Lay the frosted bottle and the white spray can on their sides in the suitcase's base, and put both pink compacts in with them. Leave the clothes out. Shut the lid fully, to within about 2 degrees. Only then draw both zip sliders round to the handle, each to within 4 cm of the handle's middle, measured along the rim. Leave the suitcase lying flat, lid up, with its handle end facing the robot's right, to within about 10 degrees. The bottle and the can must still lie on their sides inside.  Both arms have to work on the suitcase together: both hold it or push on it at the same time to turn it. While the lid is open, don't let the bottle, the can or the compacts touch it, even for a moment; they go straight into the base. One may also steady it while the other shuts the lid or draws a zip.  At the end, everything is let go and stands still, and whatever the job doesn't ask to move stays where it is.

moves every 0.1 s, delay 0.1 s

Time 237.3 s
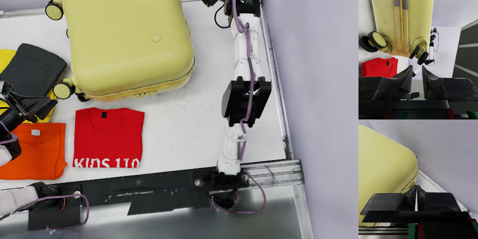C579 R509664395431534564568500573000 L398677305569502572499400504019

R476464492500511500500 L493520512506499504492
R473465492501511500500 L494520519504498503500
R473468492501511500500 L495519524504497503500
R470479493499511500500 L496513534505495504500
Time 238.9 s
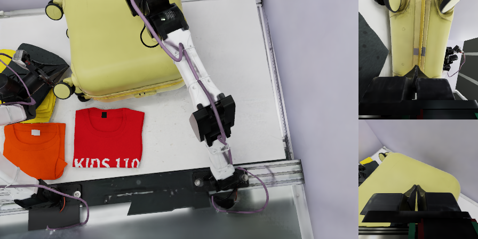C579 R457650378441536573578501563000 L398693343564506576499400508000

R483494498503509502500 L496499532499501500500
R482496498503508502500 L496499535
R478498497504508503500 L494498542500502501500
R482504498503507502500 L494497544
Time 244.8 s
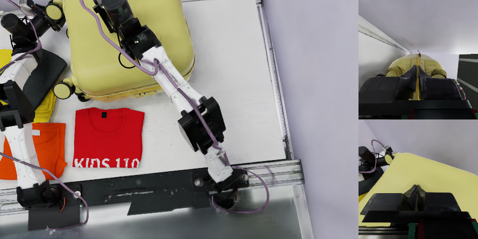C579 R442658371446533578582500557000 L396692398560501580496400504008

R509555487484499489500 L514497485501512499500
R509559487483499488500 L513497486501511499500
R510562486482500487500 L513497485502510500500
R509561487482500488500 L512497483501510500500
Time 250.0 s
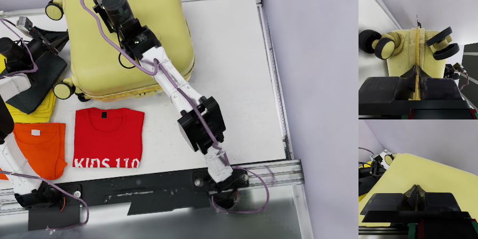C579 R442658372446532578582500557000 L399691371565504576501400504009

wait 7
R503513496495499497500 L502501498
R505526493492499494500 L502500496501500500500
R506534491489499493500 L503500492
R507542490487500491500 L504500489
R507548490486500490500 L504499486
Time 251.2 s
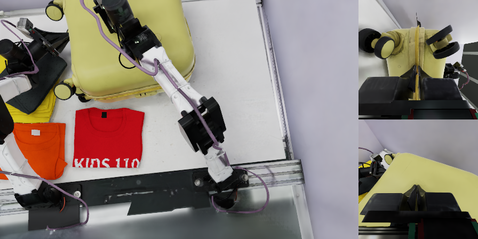C579 R442658371446533577582500557000 L400691370566503575500400503009

R508554489484500489500 L504498486501499501500
R508558490484500489500 L505498482
R508562489483500489500 L506497477502498502500
R507561490484500489500 L506497473502498502500
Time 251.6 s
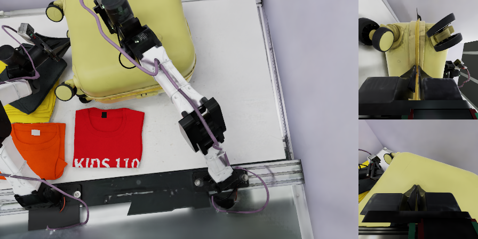C579 R443658371446535577582500557000 L401691364566503575500400504009

R507560491485500489500 L507497471503498502500
R506560492485500490500 L506497472503497502500
R506560493485500490500 L506497472504497502500
R506560493485500490500 L506497472503497502500
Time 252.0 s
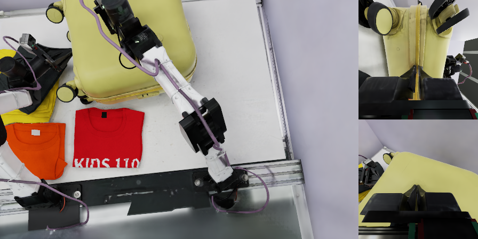C579 R443658370446536577582500557000 L404691354566504575500400505009

R505560493486500490500 L506497472503497502500
R504558495487500491500 L506498471503497502500
R503556496487500491500 L506499471502497501500
R501545499491500494500 L504499475502497501500
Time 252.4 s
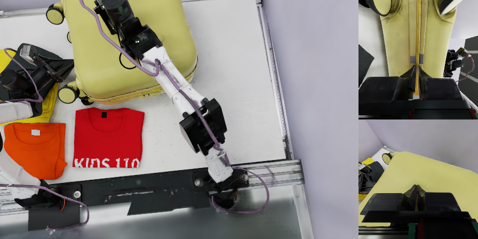C579 R444658370447536576582500557000 L406691343565504576500400505009

R499535501494500496500 L503500480502497501500
R498528503496500498500 L502500485502497501500
R497525504497500498500 L500500491502497501500
R497520505498500499500 L499500495501497501500
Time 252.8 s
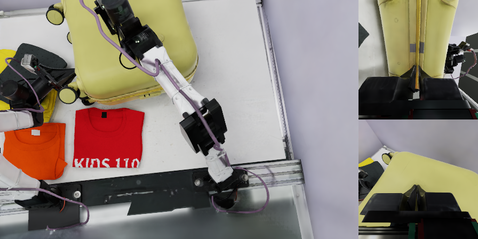C579 R444658369447537576582500557000 L408691335565504576500400505009

R496516506500500500500 L499500498501497501500
R496513506 L498501499501497501500
R496510507501500501500 L498501500501497501500
R495508507502500502500 L498500500501497501500
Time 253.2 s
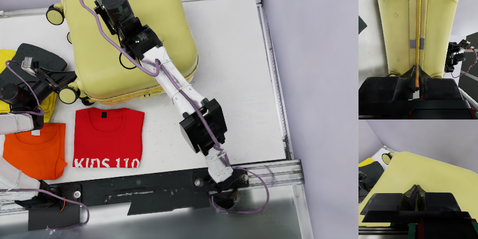C579 R444658369447537576582500557000 L409691333565504576500400505009

R495505507503500502500 L498501500501496501500
R495502508503500503500 L498501500501496501500
R495501508503500503500 L497501502501496501500
R494501508503500503500 L497501503501496501500
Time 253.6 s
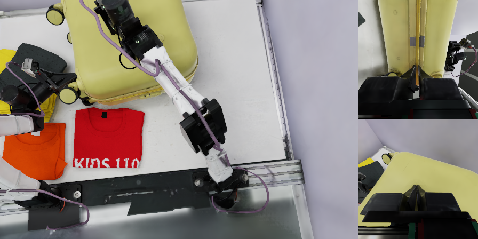C579 R444658369447536576582500557000 L409691332566504575500400505009

R495501508503500503500 L496501505501496501500
R495501508503500503500 L496501505501496501500
R495501508503500503500 L496501505501496501500
R495501508503500503500 L496501505501496501500
R495501508503500503500 L496501505501496501500
R495501508503500503500 L496501505500496501500
R495501507503500502500 L496501505500497501500
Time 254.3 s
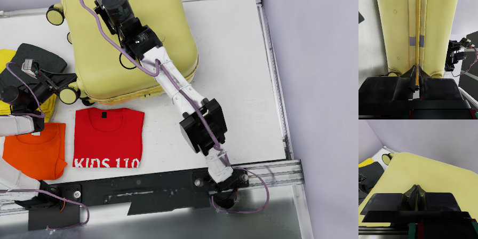C579 R443658370446535577582500557000 L409691331565503576500400504009

R497502505 L496501505500497501500
R499502502 L496500504
L496501504
R501502499 L496500503
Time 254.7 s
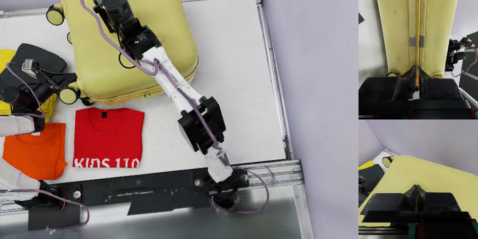C579 R442658371445532577582500558000 L410691332565503576501400504009

R501501499 L495501503
R501501499 L496501503
R501501499 L496501503
L496501503
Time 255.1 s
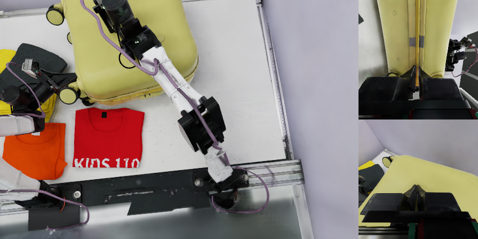C579 R442658371445532577582500558000 L410691332564504576501400504009

L496501503
L496501503
L496501503
L496501502
L496501502
L497501502
L497501502
L497501502
L498501501
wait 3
R503515496495500497500 L501501504499498500500
R506530492490500494500 L502501507500495500500
R507539490488500492500 L504501508500495500500
R508548488485500490500 L506500507500496500500
R509553488484500489500 L507500502
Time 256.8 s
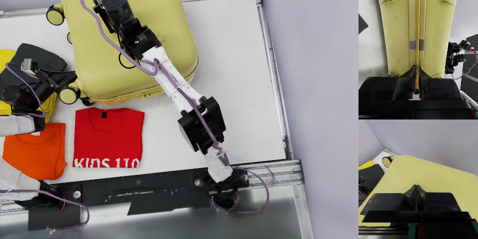C579 R442658371445532577582500558000 L409691334561504579501400504009

R509558487483500488500 L506500499
R509558487483500488500 L507500494
R509558488483500488500 L508499490
R509557488483500489500 L509499485
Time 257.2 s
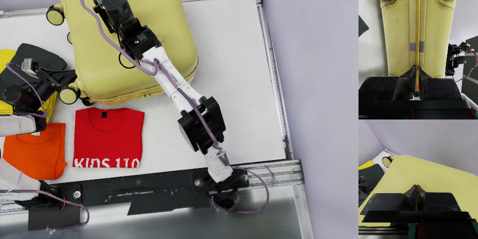C579 R442658371445532577582500558000 L409691335559504581501400504009

R509556488484500489500 L510500481
R509556489484500489500 L510501480501502500500
R509556489484500489500 L510501481
R509556489484500489500 L510501479502502500500
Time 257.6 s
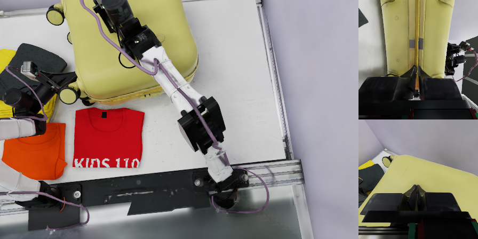C579 R442658371446533577582500558000 L409691333557504582502400504009

R509556489484500489500 L511501476502502500500
R508556489484500489500 L511500473502498499500
R508556488484500489500 L511500473502494499500
R508556488484499489500 L512501472501491499500
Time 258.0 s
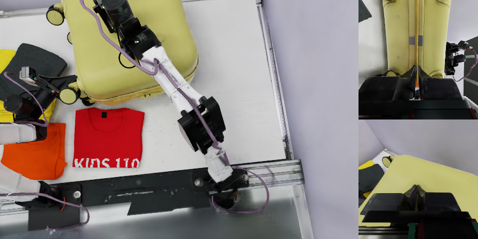C579 R442658371446533577582500558000 L409691329552504585502400503009

R507556488484499489500 L512502473500489499500
R507556488484499489500 L513502475499489499500
R507556488484499489500 L513502476497490499500
R507556487484499489500 L514503477497491499500
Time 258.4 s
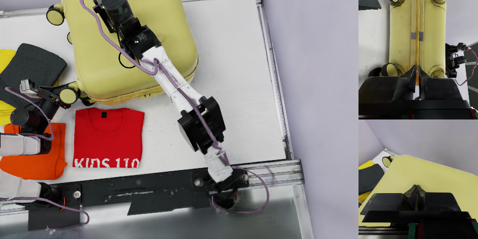C579 R442658371446533577582500558000 L409691324538504592502400504009

R506556487484499489500 L514504477497492499500
R506556487484499489500 L514504478497492499500
R506556487484499489500 L514504479497492499500
R506556487484499489500 L514503479498490499500
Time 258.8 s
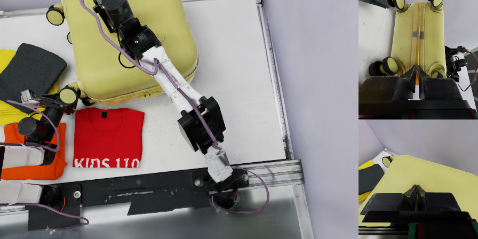C579 R442658371446533577582500558000 L410691320524507597503400506009

R506556487484499489500 L513502480499489498500
R506557486484499489500 L514502481499488498500
R506556487484499489500 L514503481499488498500
R506557487484499489500 L515503481499488498500
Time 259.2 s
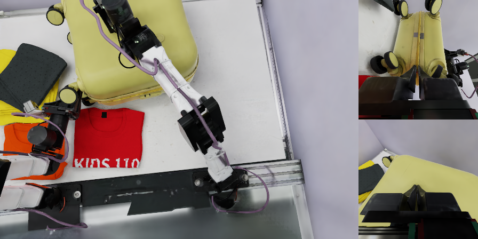C579 R442658371446533577582500558000 L412691316507507599504400507009

R506557487484499489500 L516504482499488498500
R506557486484498489500 L516502483500488498500
R506557486484498489500 L517501484501488498500
R505557486484498489500 L518501485502489497500
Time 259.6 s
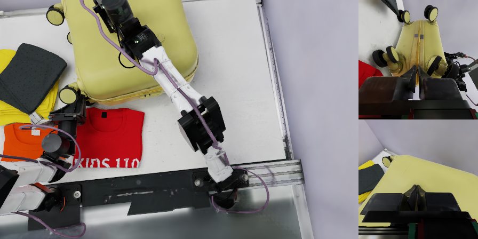C579 R442658371446533577582500558000 L415691312491507599504400507009

R505557486484498489500 L517502487502488497500
R505557485483498489500 L517502491502488497500
R505557485483498489500 L518502492502490497500
R505557485483498489500 L519502493502492497500
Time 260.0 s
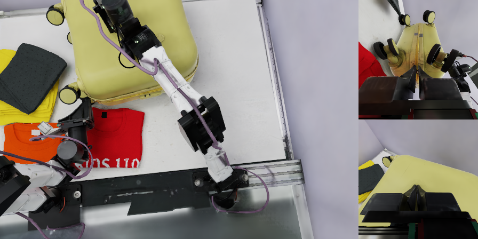C579 R442658371446533577582500558000 L419691308478505597504400506009

R505557485483498489500 L520502494502494496500
R504557485483498489500 L522503495502495497500
R504557484483498489500 L524504496501496497500
R504557484483498489500 L526504497501497497500
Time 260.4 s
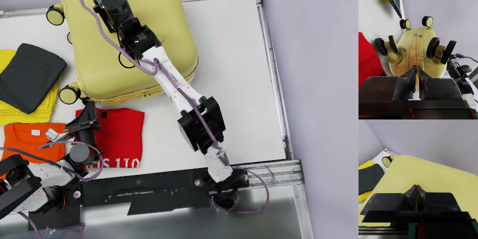C579 R442658371446533577582500558000 L422691306467503594504400505009

R504558484483498489500 L527503498501498497500
R504558484483497489500 L527503499501501497500
R504558484483497489500 L528502500501503496500
R504558483483497489500 L529502502501505496500
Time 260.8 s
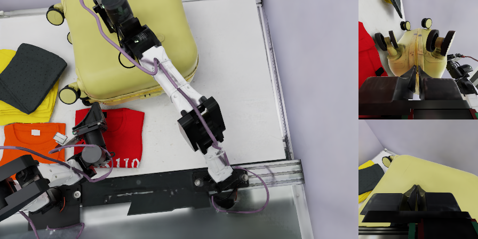C579 R442658371446533577582500558000 L426691305461502592505400504009

R504558483483497489500 L529502502501505496500
R504558483483497489500 L529502503501505496500
R504558483483497489500 L528502504501505495500
R504558483483497489500 L526502504501505495500
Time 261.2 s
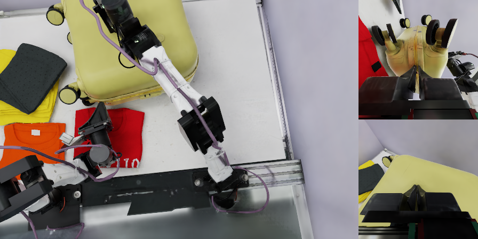C579 R442658371446533577582500558000 L431691305460502592505400504009

R504558483483497489500 L524502504501504495500
R504557484484498490500 L520502503501504495500
R503555486485498490500 L517502503501505495500
R505544490488499492500 L516502503501506495500
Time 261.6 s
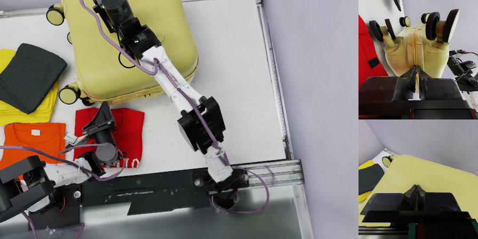C579 R442658371446533577582500558000 L433691305459502591505400505009

R506533494491500494500 L516502503501506495500
R507528497493501495500 L516502503501506495500
R507525498494501496500 L516502503501506495500
R505520498495501497500 L516501503501506496500
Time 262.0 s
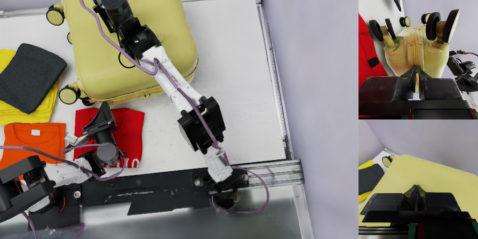C579 R442658371446533577582500558000 L433691305459502591504400504009

R503516497496500497500 L516501503501507496500
R502513498497500498500 L515501503501507497500
R501510498 L515501503501507497500
R501507498499500499500 L515501503500507497500
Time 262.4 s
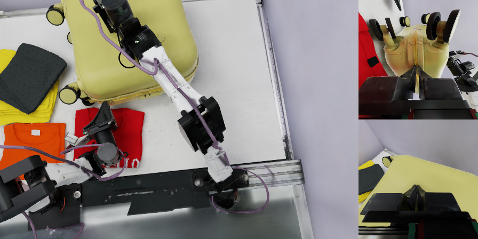C579 R442658371446533577582500558000 L434691305458502591503400503009

R501504499 L515501503500507497500
R500501499500500500500 L515501503500507498500
R500500500 L515501502500507498500
L515501502500507498500
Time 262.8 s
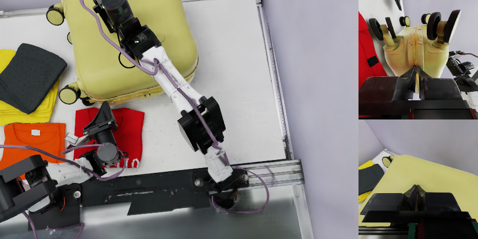C579 R442658372446533577582500557000 L434691305458502591503400503009

L515501503500507498500
L514501503500507498500
L514501502500507498500
L514501502500506498500
L514501502500507498500
L514501502500506498500
L514501502500506498500
L513501502500506498500
L513501502500506498500
L512501502500506498500
L512501502500506498500
L512501502500506498500
L512502502500506498500
L512501502500506498500
L511501502500506499500
L511501501500506499500
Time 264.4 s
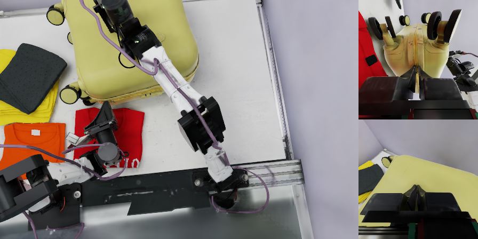C579 R442658372446533578582500557000 L434691305459502591502400503009

L511501501500506499500
L511501501499506499500
L511501501499506499500
L511501501499506499500
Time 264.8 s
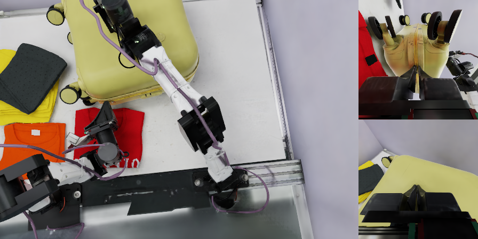C579 R442658372446533578582500557000 L435691305459502591501400502009

L510501501499506500500
L510501501499506500500
L510501501499506501500
L510501501499506500500
L510501501499506500500
L510501501499506500500
L510501501499506500500
R500502500501499501500 L502499503500501500500
R500504500 L494497504501497499500
R501507502500501501500 L494496506501500499500
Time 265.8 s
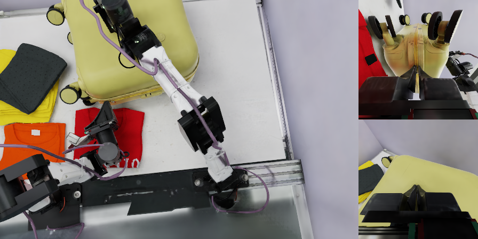C579 R442658372446532578582500557000 L435691305459502591501400502009

R501510503500503500500 L495496509501503498500
R502510506499505500500 L492496512501506498500
R503511509499507499500 L487497515501508498500
R504511512498509499500 L480497516502508498500
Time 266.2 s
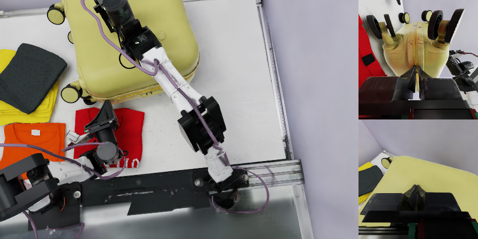C579 R443658373447530579583500555000 L436691307463502593501400503009

R504511512497509499500 L475497516501506499500
R505511510497508499500 L475498512
R505509508497508499500 L474498510501500502500
R505508506497507499500 L473499507500498502500
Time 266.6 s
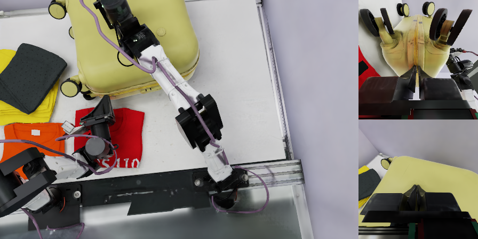C579 R443658376451530582586500551000 L435691311474503597498400502009

R505507506497507498500 L471499507500497503500
R505506505497507498500 L469499507500495503500
R504506504498506498500 L469499505500493503500
R505503504498506498500 L468500505500493503500
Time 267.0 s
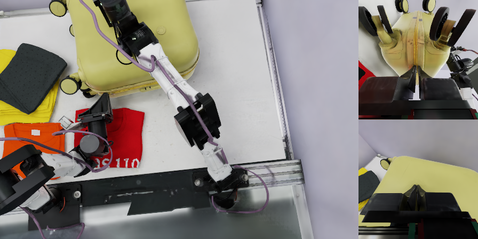C579 R444658378454530584588501548000 L434690313480503598498400502008

R504501504498506498500 L467500505500492503500
R504500504499506499500 L466500505500492503500
R504500503499505499500 L468500504500490503500
R504500501500504499500 L469500501499489503500
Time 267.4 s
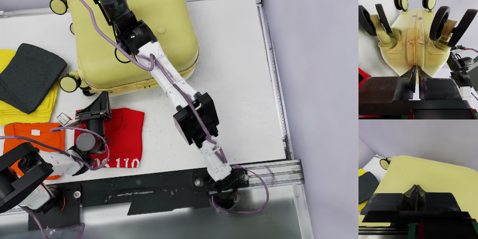C579 R444658379456531584589501546000 L433690315484502599498400502008

R503500501500504499500 L469500501499488503500
R503500501500504499500 L469500500499488503500
R503500501500504499500 L469500500499488503500
R503500501500503499500 L469500500500488503500
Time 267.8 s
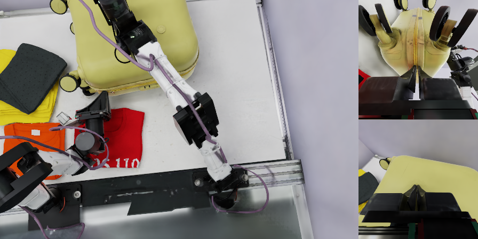C579 R444658379458532585590501545000 L433690315485502599498400502008

R503500501 L469501500500488503500
R503500501 L469500500500488502500
R502500501 L469500500500488502500
R502500501 L469500500500488502500
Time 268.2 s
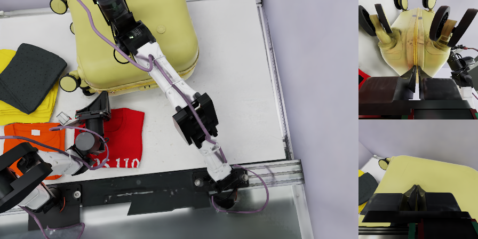C579 R444658379459532585590501543000 L433690315485502599498400502008

R502500501 L469500500500488502500
R502500501 L469501500500488502500
L469500500500488502500
L469500500500488502500
L500500500500500500500
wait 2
L497500501
L496500502
L496500502
L496500501
L496500501
L496500501
R501500498498500499500 L494501496500497501500
R503499496496500498500 L493502491499496502500
R503485496496502499500 L495501480498498505500
